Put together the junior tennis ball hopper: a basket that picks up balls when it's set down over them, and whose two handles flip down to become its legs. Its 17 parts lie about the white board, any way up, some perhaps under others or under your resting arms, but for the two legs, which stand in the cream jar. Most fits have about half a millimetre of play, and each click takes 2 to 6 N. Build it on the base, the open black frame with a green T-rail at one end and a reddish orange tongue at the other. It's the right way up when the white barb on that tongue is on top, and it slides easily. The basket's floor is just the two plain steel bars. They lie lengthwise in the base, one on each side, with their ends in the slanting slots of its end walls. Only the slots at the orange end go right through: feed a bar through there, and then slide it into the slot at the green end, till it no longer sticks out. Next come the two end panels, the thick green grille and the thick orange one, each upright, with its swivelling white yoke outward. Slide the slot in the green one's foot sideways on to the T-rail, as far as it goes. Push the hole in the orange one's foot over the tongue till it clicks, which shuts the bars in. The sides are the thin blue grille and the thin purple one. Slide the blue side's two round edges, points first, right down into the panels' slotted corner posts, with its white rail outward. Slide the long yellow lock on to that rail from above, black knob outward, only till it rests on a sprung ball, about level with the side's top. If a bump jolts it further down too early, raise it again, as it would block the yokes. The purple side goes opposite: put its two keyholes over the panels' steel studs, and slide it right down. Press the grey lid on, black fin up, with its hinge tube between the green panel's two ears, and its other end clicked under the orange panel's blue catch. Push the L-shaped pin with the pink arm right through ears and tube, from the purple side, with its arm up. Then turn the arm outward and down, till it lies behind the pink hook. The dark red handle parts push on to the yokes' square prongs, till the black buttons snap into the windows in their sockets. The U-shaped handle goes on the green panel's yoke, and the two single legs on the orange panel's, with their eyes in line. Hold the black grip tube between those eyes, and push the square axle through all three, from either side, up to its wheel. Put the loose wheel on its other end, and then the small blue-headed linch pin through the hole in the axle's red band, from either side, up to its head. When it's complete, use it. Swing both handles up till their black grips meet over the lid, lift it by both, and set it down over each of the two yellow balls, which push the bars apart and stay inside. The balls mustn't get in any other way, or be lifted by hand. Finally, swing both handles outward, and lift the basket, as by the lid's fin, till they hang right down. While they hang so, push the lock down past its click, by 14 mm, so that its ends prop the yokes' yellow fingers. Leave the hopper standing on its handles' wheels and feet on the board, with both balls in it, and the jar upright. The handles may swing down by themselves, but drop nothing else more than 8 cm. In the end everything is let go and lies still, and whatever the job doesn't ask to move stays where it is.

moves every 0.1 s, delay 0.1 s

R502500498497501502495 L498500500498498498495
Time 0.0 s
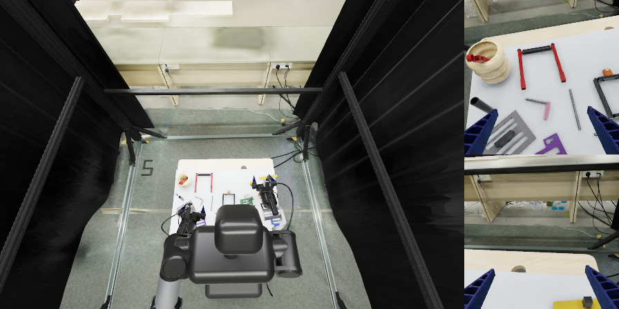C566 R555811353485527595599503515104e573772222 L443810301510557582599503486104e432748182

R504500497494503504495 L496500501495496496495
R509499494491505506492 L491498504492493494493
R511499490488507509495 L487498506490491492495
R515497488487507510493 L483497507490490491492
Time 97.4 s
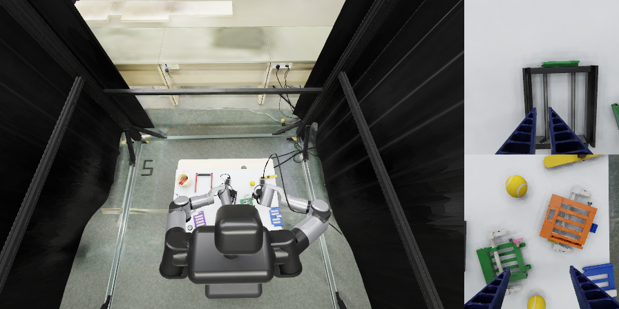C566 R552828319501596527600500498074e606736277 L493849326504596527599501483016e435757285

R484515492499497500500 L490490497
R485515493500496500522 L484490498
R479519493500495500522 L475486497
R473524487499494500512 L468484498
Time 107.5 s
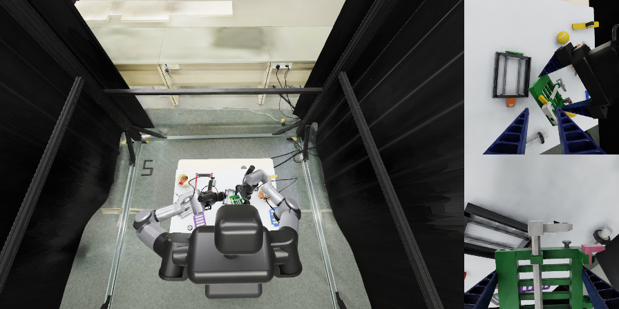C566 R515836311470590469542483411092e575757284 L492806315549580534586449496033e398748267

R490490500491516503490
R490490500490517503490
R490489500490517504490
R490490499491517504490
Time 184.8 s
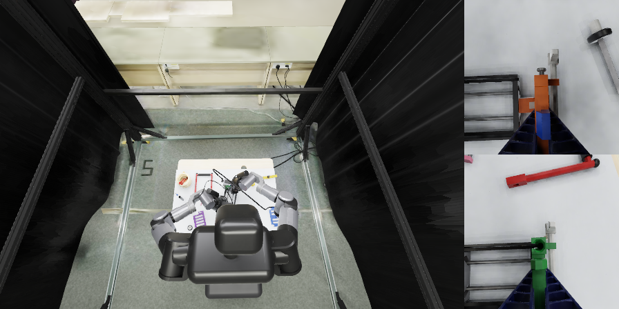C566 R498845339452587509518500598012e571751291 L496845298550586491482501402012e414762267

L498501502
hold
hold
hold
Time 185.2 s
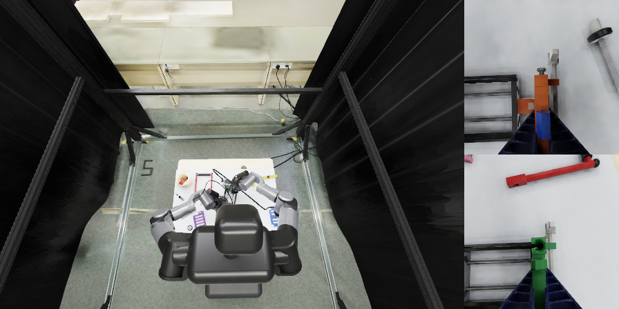C566 R498845339452587509518500598012e571751291 L496846299549587491482500402012e413760269

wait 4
L501501500
L501501501500499500490
hold
hold
hold
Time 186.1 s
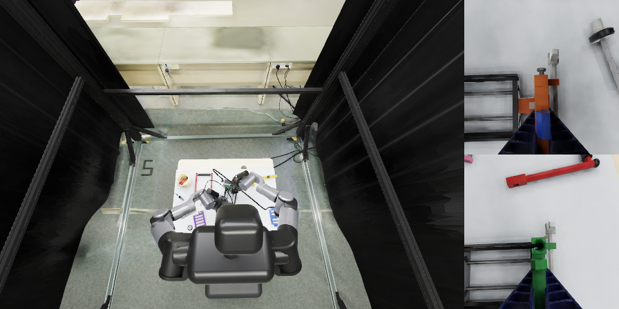C566 R498845339452587509518500598012e571751291 L496846299549587492483500402012e413760269

hold
hold
L501501500
L501502500
hold
hold
hold
hold
hold
hold
hold
hold
hold
hold
hold
L499500500
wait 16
L500499501
L501499502
L501500503
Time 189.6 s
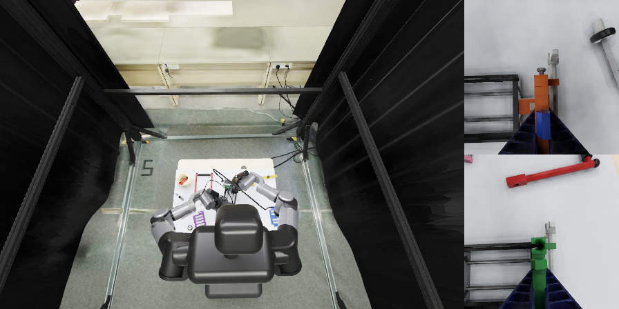C566 R498845339452587509518500598012e571751291 L496846299550586492483500402012e414760269

L501500504
L501500504e500494509
L501500505e500492511
L500501506
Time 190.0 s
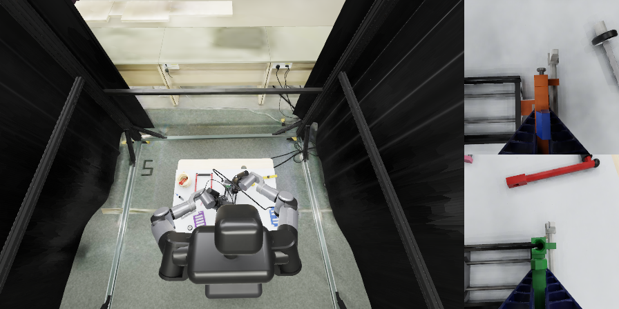C566 R498845339452587509518499598012e571751291 L497846300550586491483500402012e414759271

L501500508
L502499508
L502499509
L503499510502500500490
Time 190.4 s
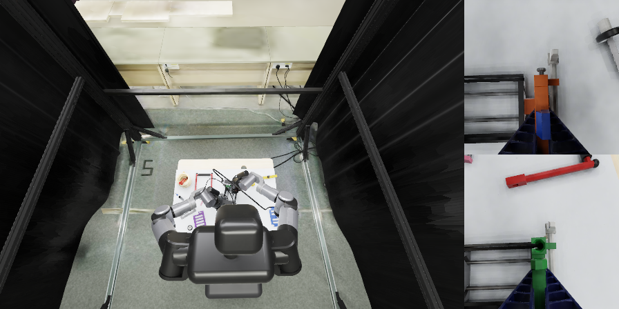C566 R498845339452587509518499598012e571751291 L497847302549587491482499402012e415758273

L503499511e501493510
L503498510e500492511
L501499509502500500490
L501500507
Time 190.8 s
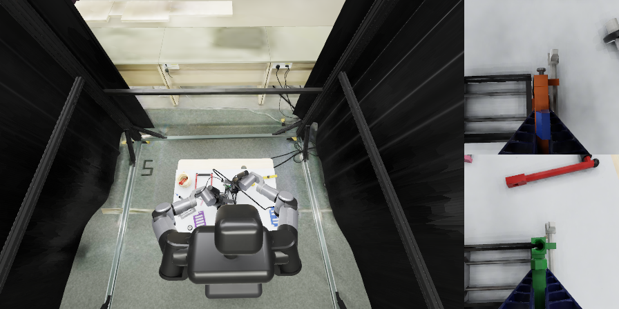C566 R499845339452587509518499598012e571751291 L497846304549587492483501402012e415756276

L501500506502500499490
L502499506
L501499506e500494507
L501499506502500500490e500492509
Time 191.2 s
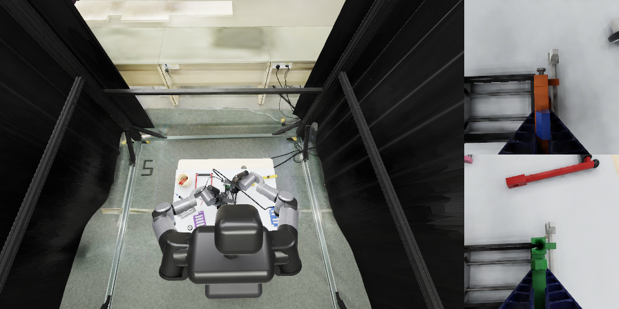C566 R498845339452587509518499598012e571751291 L498846306550586493483502402012e415756276

L501499506
L501499504
L501499504
L501499504
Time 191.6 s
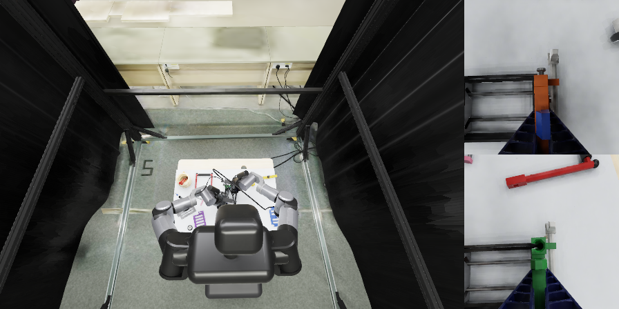C566 R498845339452587509518499598012e571751291 L498846306550586494482503402012e415754278

L501499504
L501499504
L501499504
L501499503
L501499503
L500499500500500500490
L500499498499500500490
L500499498
L499499497498500500490
L498500495497500501490
L498500496
L499501496e499495505
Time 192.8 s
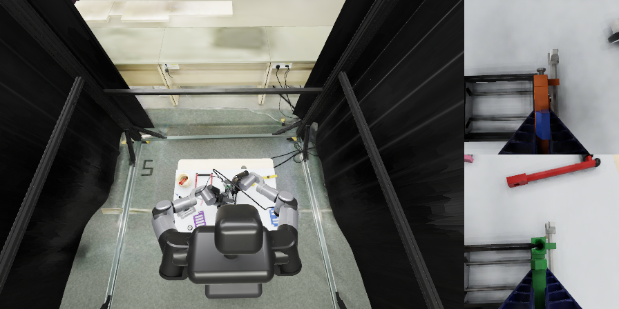C566 R498845338452587509518500598012e571751291 L498846306550586493482502402012e415754279

L499501496e499495504
L498501497
L499501497
L499501497
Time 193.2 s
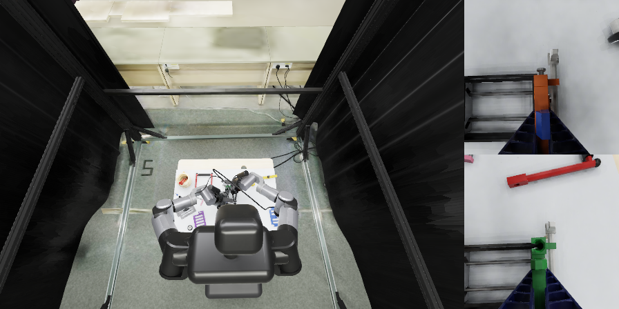C566 R498845338452587509518500598012e571751291 L498846306550587492482501402012e415753280

L499501497
L499501496
L499501496
L499501497
L499501497
L499501497
L499501497
L499501497
L499501497
L499501497
L499501497
L499501499
R501500501 L500501500
R502500501 L500501502
R503500501 L501500502
R503500501 L501500502
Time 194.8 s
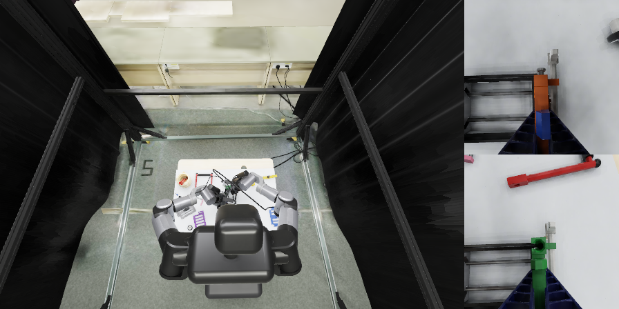C566 R498845338452587509518500598012e571751291 L497846306549587492482500402012e416753280

hold
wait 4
R500501499500500500523 L499500501500500500517
R500501499500500500523 L499500501500500500517
R500500498499500500518 L500500502501499500513
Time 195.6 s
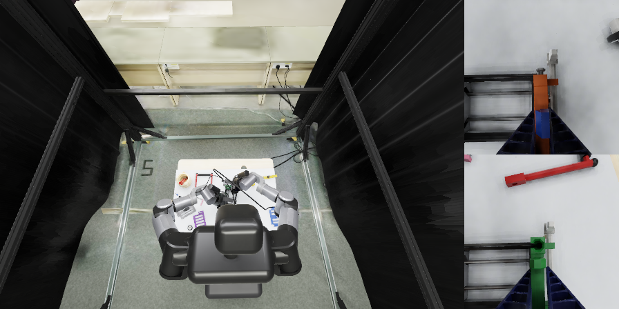C566 R499845339452587510518499598024e572751291 L498846306549587491482500402020e416753280

R499501498 L500500502
R499501498
R497500497
R496500497
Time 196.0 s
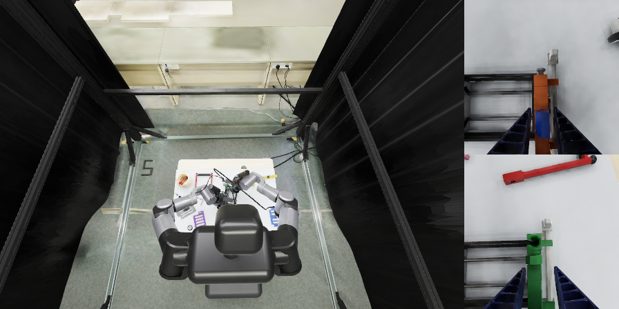C566 R500845339452587509518499598034e572751291 L498846306549587491483500401027e416753280

R497500497
R497500497
R497500497
R497500497
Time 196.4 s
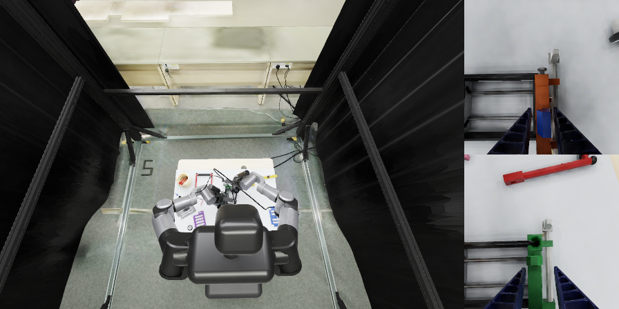C566 R500845339452587509518499598034e572751291 L498846306549587492483501401027e416753280

R497500497
R497500497
R497500497
R497500497
R498500498
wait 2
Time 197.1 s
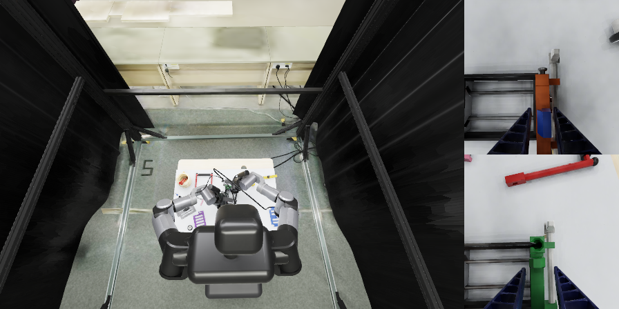C566 R499845339452587509518500598034e571751291 L498846306549587492483501401027e416753280

R502496498
R504491498
R510484499
R512479499
R514470498
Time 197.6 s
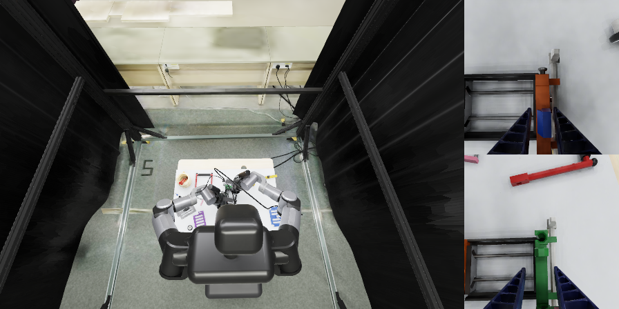C566 R502840338452587508518501598034e577748291 L498846306549587492483501401027e416753280

R514464495
R518457492501499499493
R522454488501498497493
R529457484501496495492
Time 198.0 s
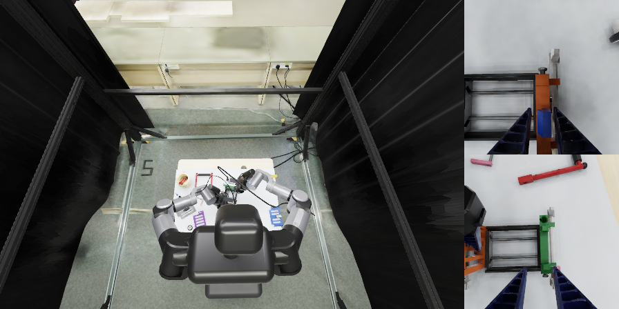C566 R508828335453588508518501598032e587742291 L498846306549587492483501401027e416753280

R533462479500495493495
R533474480500496493494
R528482483500496494500e519487489
R528487483499497494500e517490488
